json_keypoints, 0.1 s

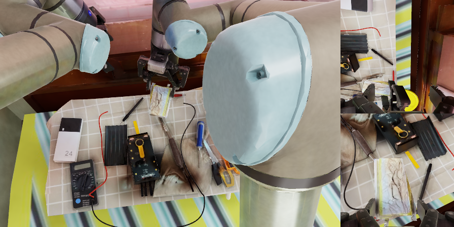R 492 -28 68, -29 10 -95, 34 94 -1, 70. L 530 100 198, 0 -37 -93, 100 0 0, 87. Camera 70 -3 840, 41 -6 -91, -7 -100 3
{"right": {"points": [526.7, -39.6, 181.9, 476.8, -70.3, 67.9, 507.2, 14.5, 67.3]}, "left": {"points": [530.2, 144.0, 309.8, 583.3, 99.9, 198.1, 476.4, 99.9, 198.4]}}

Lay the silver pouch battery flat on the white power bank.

{"right": {"points": [527.4, -40.3, 190.7, 482.7, -43.0, 76.6, 508.1, -0.1, 76.5]}, "left": {"points": [530.3, 144.2, 309.7, 583.7, 100.0, 198.0, 476.1, 100.1, 198.3]}}
